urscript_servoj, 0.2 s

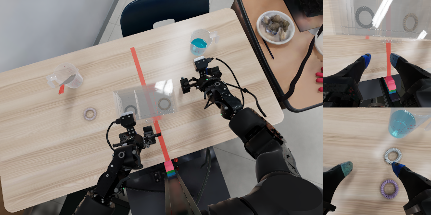R joints 27 27 -40 46 44 -2 -17, 400 -217 44, 67 6 -74, 9 -100 0, 93. L joints -2 -27 43 106 -36 41 55, 225 55 94, 37 -20 -91, -7 -98 19, 46. Camera 152 -1 768, 20 -6 -98, -29 -96 0
servoj([0.4678, 0.4664, -0.7010, 0.8044, 0.7689, -0.0301, -0.2920]) # right
rq_move(2) # right
servoj([-0.0369, -0.4773, 0.7587, 1.8533, -0.6209, 0.7110, 0.9595]) # left
rq_move(130) # left

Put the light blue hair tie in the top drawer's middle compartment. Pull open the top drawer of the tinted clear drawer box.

rq_move(1) # right
servoj([-0.0427, -0.4264, 0.7505, 1.8787, -0.5413, 0.7204, 1.0499]) # left
rq_move(123) # left
